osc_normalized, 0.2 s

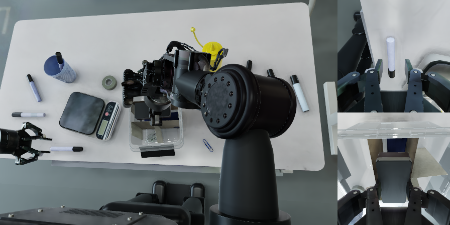R 350 -14 137, -4 34 -94, -99 -10 0, 46. L 232 370 59, 4 -40 -92, 100 2 3, 40. Camera 161 -193 851, 24 17 -95, 7 -98 -16

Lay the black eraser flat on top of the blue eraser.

[0.000, 0.000, 0.000, 0.000, 0.000, 0.000, 0.42, -0.012, 0.006, -0.033, -0.009, 0.017, 0.007, 0.12]
